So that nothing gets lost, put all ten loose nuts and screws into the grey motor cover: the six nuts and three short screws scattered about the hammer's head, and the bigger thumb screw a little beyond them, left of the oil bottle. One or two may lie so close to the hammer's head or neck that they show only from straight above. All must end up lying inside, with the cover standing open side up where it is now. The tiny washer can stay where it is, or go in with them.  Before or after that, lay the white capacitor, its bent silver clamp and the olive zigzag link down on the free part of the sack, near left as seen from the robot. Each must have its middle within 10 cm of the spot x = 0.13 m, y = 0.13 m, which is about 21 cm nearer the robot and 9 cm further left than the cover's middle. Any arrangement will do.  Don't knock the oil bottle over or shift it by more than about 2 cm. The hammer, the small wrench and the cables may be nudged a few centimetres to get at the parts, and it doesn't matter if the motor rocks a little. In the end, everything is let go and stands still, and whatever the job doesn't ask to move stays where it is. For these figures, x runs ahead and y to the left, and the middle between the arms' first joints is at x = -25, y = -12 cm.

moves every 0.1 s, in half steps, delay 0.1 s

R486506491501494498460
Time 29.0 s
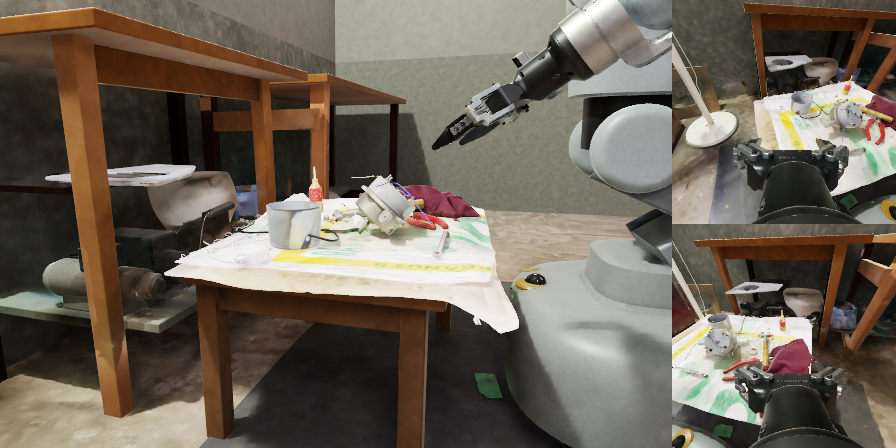C512 R584506566418557502504502600104e720468513 L536509412434559546555497584103e677469378

R473514482503488499460
R441528462508468494460e488504619
R419542448510452491464e467504677
R412546443513440488477
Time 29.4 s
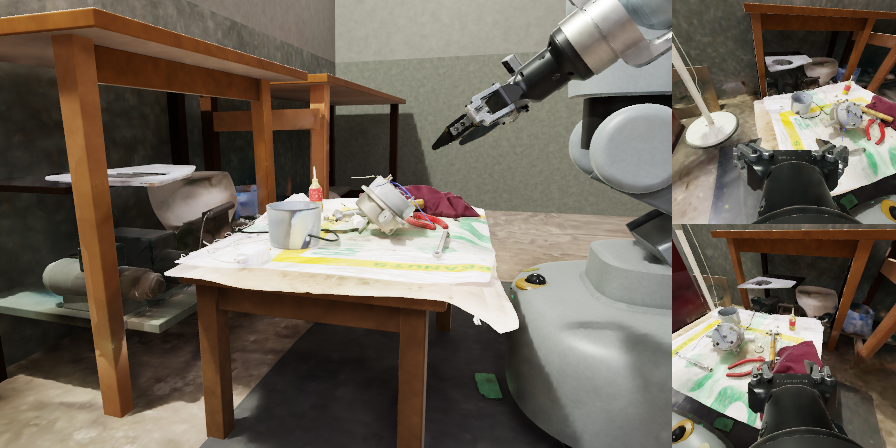C512 R576510560420560492488498599059e717469528 L536509412434559546555497584103e677469378

R415548446514434486487
R417544453515434486500
R419542460517434487500
R423542460515434486500e332470644
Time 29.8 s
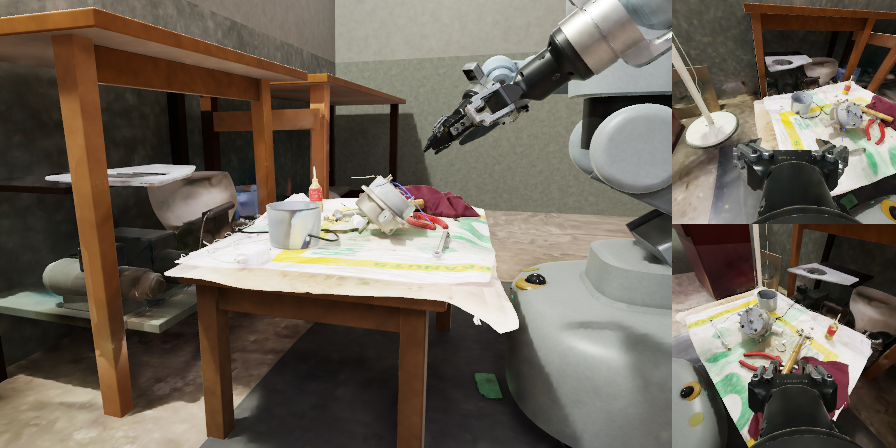C512 R559518548437569463443492582041e696468566 L536509412434559546555497584103e677469378

R422540464515434486500e317488603
R421540466517434487500
R413536463517436489500
R405536456515436488500
